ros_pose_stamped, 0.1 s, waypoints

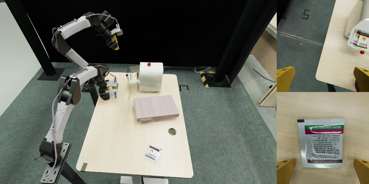R 174 178 23, 24 3 -97, 20 -98 2, 93. L 222 437 276, 54 14 -83, 26 -97 0, 93. Camera 444 -575 836, -5 69 -72, 100 6 0
right_pose: {position: {x: 0.1737, y: 0.1779, z: 0.0229}, orientation: {x: -0.987, y: -0.102, z: -0.122, w: 0.003}}
right_gripper: {position: 0.0929}
left_pose: {position: {x: 0.2217, y: 0.4367, z: 0.2755}, orientation: {x: -0.948, y: -0.124, z: -0.292, w: 0.037}}
left_gripper: {position: 0.0932}

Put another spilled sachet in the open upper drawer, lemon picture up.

right_pose: {position: {x: 0.1756, y: 0.1801, z: 0.0129}, orientation: {x: -0.987, y: -0.101, z: -0.126, w: 0.012}}
right_gripper: {position: 0.0937}
left_pose: {position: {x: 0.2213, y: 0.4360, z: 0.2758}, orientation: {x: -0.949, y: -0.124, z: -0.288, w: 0.033}}
left_gripper: {position: 0.0940}
